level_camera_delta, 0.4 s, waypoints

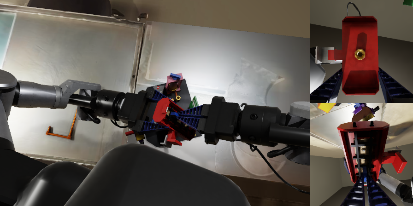R 65 606 117, -83 52 19, -30 -12 -95, 8. L 40 621 122, 92 -31 -25, 30 12 95, 70. Camera 973, 0 97 25, 100 0 0

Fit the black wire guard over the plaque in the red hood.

R499500501500500499492 L500500499500500500460
